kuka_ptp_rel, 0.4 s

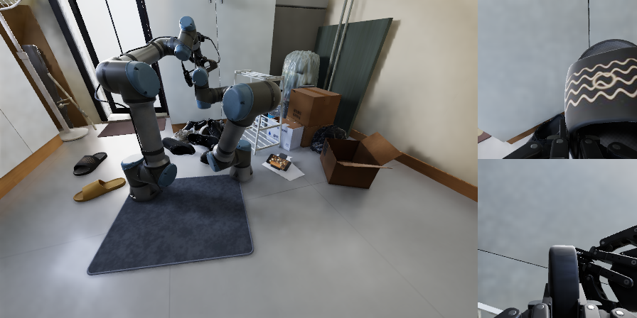R joints 107 -121 131 -187 -117 -104, 387 -143 560, 99 -14 -3, 7 25 97, 23. L joints -123 -92 -74 -58 104 1, 503 -142 587, 73 -21 -65, -42 -89 -17, 9. Camera -847 3 700, 80 -25 -54, -30 -95 0

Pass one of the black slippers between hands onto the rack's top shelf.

R: GRIP(0.0)
L: GRIP(3.9)
